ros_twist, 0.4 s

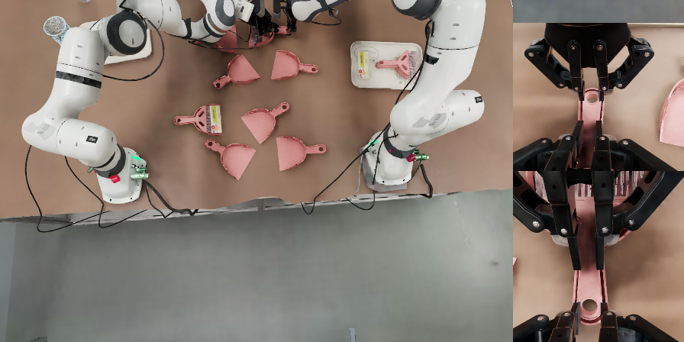R 558 -185 19, 0 10 -99, 100 -5 0, 24. L 561 -124 35, -3 -78 -63, -100 4 -1, 17. Camera -315 8 1161, 22 -1 -98, -7 -100 -1

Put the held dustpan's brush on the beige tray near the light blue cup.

right_twist: {linear: {x: 0.002, y: -0.001, z: 0.000}, angular: {x: 0.00, y: 0.00, z: 0.00}}
right_gripper: {position: 0.000}
left_twist: {linear: {x: 0.002, y: 0.064, z: 0.062}, angular: {x: 0.00, y: -0.01, z: 0.00}}
left_gripper: {position: 0.000}
